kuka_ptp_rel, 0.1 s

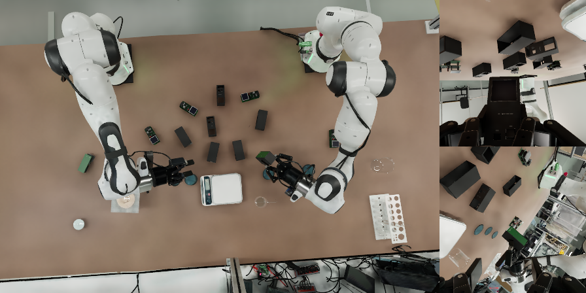R joints 43 24 -33 -111 83 97 108, 526 -145 274, -19 91 -37, -58 20 79, 69. L joints -16 46 4 -83 -57 81 -36, 507 179 180, -62 -70 -34, 71 -69 12, 41. Camera 584 -39 1525, -11 1 -99, 7 100 0

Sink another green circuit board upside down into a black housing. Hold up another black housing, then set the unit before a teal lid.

R: PTP_REL {A1 -1.21, A2 0.21, A3 -0.05, A4 -1.20, A5 1.48, A6 -1.92, A7 1.51}
R: GRIP(68.2)
L: PTP_REL {A1 -0.17, A2 1.75, A3 0.53, A4 3.18, A5 2.53, A6 -1.09, A7 -0.03}
L: GRIP(1.3)
